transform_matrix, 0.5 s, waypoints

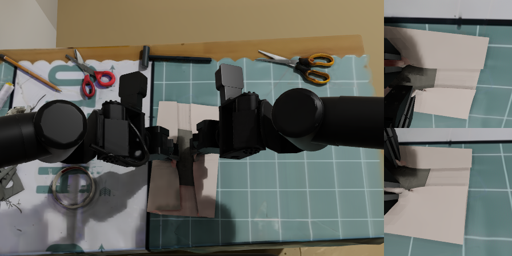R 358 12 22, 1 42 -91, 0 -91 -42, 9. L 346 67 22, 1 -42 -91, 4 -91 42, 9. Camera 160 9 872, 27 2 -96, -1 -100 -2
right matrix: 1.000 0.001 0.009 0.358 -0.003 -0.908 0.419 0.012 0.009 -0.419 -0.908 0.022; gripper: 0.009
left matrix: 0.999 0.037 0.011 0.346 0.039 -0.908 -0.417 0.067 -0.005 0.417 -0.909 0.022; gripper: 0.009

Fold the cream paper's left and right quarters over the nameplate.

right matrix: 1.000 0.003 0.009 0.356 -0.001 -0.906 0.423 0.008 0.010 -0.423 -0.906 0.042; gripper: 0.020
left matrix: 0.999 0.035 0.001 0.346 0.032 -0.907 -0.420 0.071 -0.013 0.419 -0.908 0.040; gripper: 0.020
